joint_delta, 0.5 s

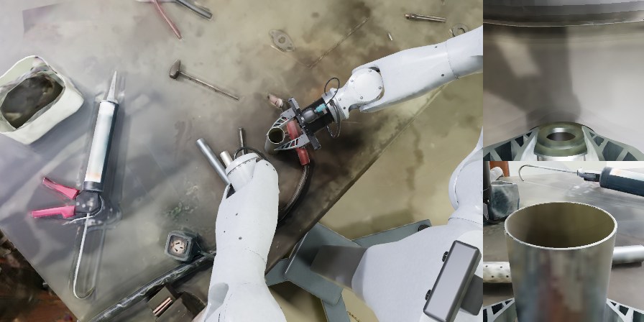R joints 8 -10 -53 -110 67 -25 16, 387 -162 86, 55 78 -31, 82 -57 0, 40. L joints -18 -85 42 -89 12 -41 -39, 372 -12 21, -4 2 -100, 52 86 0, 23. Camera 340 89 1055, 9 -17 -98, -87 -49 0

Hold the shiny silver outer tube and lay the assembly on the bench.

R537515522479472553505460 L470508493487475486490477
